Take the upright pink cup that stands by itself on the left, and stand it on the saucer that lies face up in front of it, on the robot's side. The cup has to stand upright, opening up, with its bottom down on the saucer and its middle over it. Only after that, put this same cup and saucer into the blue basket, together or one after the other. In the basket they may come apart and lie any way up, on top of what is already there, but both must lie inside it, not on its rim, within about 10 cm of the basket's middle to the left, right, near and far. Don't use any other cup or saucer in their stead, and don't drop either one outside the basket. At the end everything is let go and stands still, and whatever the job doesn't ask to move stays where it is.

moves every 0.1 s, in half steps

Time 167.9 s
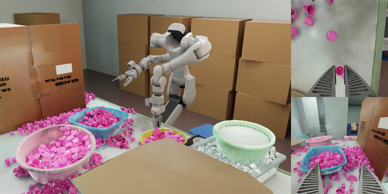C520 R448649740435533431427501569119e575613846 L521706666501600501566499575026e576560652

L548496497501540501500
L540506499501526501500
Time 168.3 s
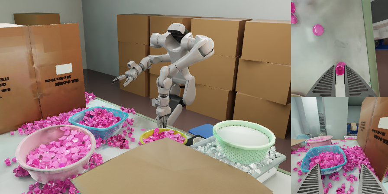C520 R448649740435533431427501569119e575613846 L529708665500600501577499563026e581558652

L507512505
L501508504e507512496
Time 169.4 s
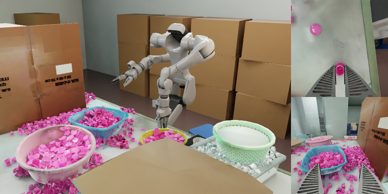C520 R448649740435533431427501569119e575613846 L529710665500600501578499563026e582560651

L500500500500500500525
L500500500500500500515
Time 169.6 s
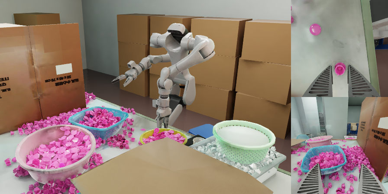C520 R448649740435533431427501569119e575613846 L530710666500600501578499563048e582560651

hold
hold
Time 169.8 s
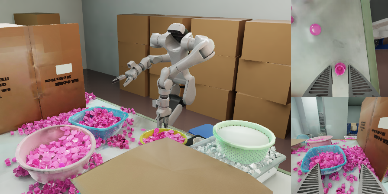C520 R448649740435533431427501569119e575613846 L530710666500600501578499563049e582560651

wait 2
L501504499
L504510499
L504512499
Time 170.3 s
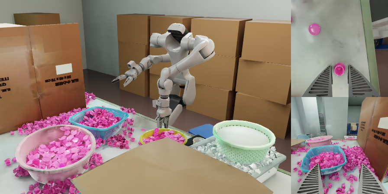C520 R448649740435533431427501569119e575613846 L530711666501600501578499562049e582560651

L501510499
L497508497
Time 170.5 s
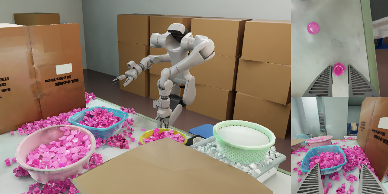C520 R448649740435533431427501569119e575613846 L531711666501600501578498563049e582561651

L497506497
L496506498
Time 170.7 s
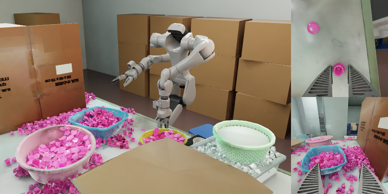C520 R448649740435533431427501569119e575613846 L531712666501600501578499563049e582561651

L496504498
L496504498
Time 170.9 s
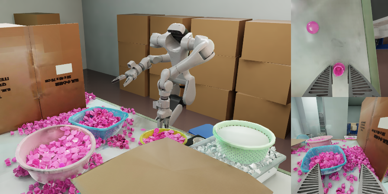C520 R448649740435533431427501569119e575613846 L531712666501600501578498563049e582562651

L496502498
L496502498
L496502498
L496502498
L496502498
L496502498
L496502498
L496502498
L496502498
L496502498
L496502498
L496502498
L496502498
L496502498500500503477
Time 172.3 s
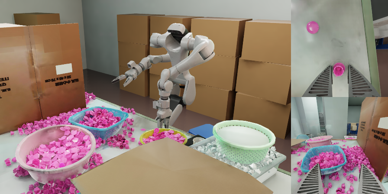C520 R448649740435533431427501569119e575613846 L530712665501600501578499563042e582562651

L496502498500500503477
L499502501500500500490
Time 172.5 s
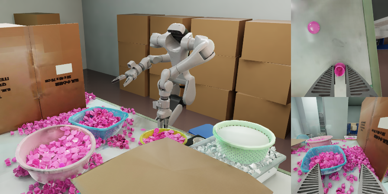C520 R448649740435533431427501569119e575613846 L530712665500600501578499563033e582562651

L499502501500500500494
L499502501500500500494
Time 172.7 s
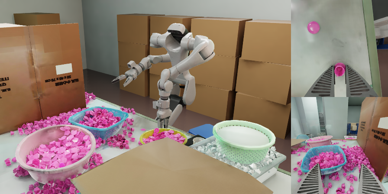C520 R448649740435533431427501569119e575613846 L530712665500600501578499563033e582561651

L500502500500500500494
L500502500500500500504
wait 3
L496490501
L493480501
L483454502
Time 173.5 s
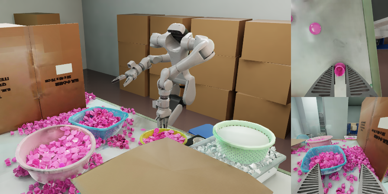C520 R448649740435533431427501569119e575613846 L529710665500600501578499563033e582560651

L474436502
L450416499
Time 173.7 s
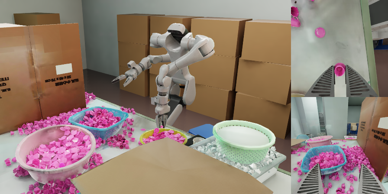C520 R448649740435533431427501569119e575613846 L526703666500600501578499563033e581556652

L435406500
L417408498e468458518
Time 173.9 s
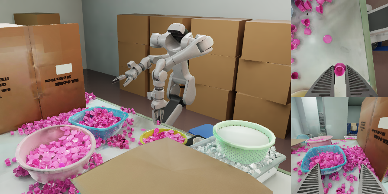C520 R448649740435533431427501569119e575613846 L518694666500600502578499562033e579551654

L408416497499502501500e458468522
L401430498
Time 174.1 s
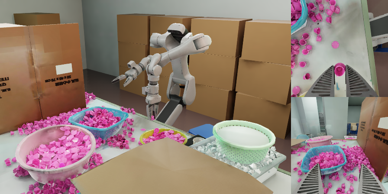C520 R448649740435533431427501569119e575613846 L509686666500600501578499562033e574548656

L394436499497502503500
L384444503497502508500
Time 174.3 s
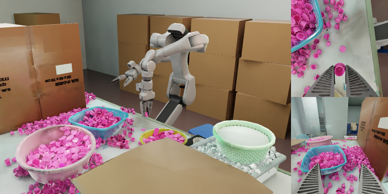C520 R448649740435533431427501569119e575613846 L498679665498600500579502562033e568546659

L381452506497502511500
L379462507495502515500
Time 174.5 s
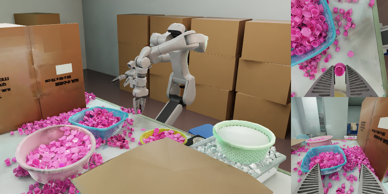C520 R448649740435533431427501569119e575613846 L486674665493600498579506561033e563545662

L378470509493502520500e457518518
L377480507492502521500e460530515
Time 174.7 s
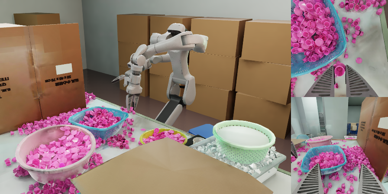C520 R448649740435533431427501569119e575613846 L472671667485599496579514560033e559547664

L380492502492498521500
L379502504490498522500
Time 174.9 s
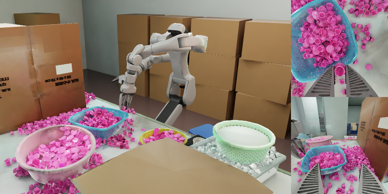C520 R448649740435533431427501569119e575613846 L463670667480598494577520560033e555549665

L377506504490498525500
L378516506490498522500
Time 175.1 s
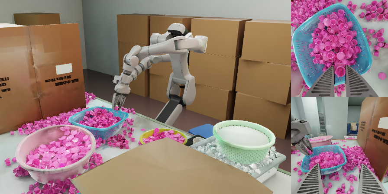C520 R448649740435533431427501569119e575613846 L448670666469595489574531560033e549554668

L378524506492498521500
L383532512494498517500
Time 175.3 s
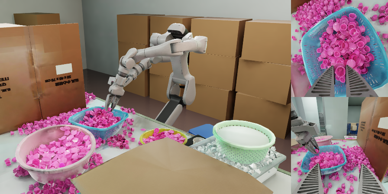C520 R448649740435533431427501569119e575613846 L436672666463592486571538560033e543559673

L393540511495498513500
L409542513497500508500
